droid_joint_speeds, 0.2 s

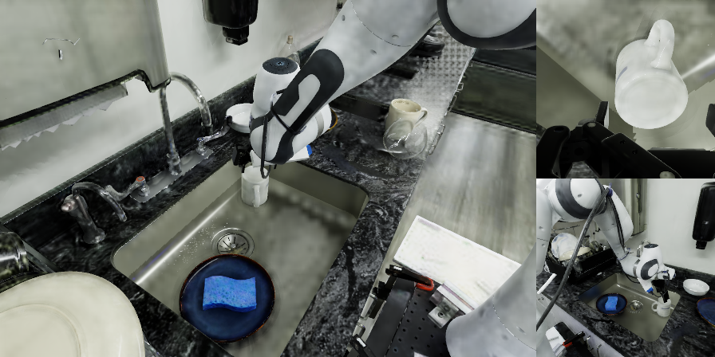R joints 6 29 -14 -122 0 165 29, 626 -105 132, 25 -14 -96, 58 81 3, 87. Camera 204 447 693, 43 -62 -65, -79 -61 5

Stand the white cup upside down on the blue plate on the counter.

[0.03, 0.00, -0.03, -0.04, 0.00, 0.07, -0.04, 0.00]
